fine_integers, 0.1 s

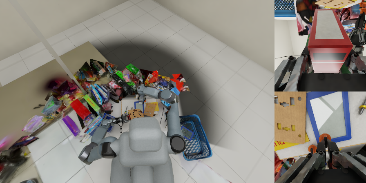R 537 -28 196, 0 1 -100, 17 99 1, 7. L 348 74 272, 27 -96 -9, 96 27 0, 50. Camera -85 35 1647, 47 -1 -88, -3 -100 -1
53712,-2791,19600,-2627,-31275,-91,664,34767,7358,27175,10609,13948,-9716,5000

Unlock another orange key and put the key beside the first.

53798,-2788,18689,-2726,-31268,-78,0,34764,7348,27192,10603,13953,-9722,882
